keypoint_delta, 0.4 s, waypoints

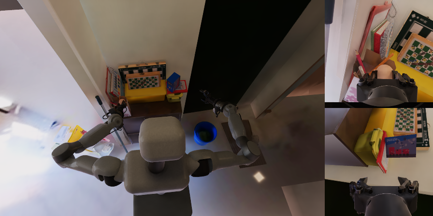R 293 1254 815, -60 35 72, -22 -94 27, 88. L -345 1236 730, -8 52 85, 86 -40 32, 39. Camera 1449, -1 88 48, 100 1 0

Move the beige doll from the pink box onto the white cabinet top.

R500500500501505499499496501 L502340500467511489535480515
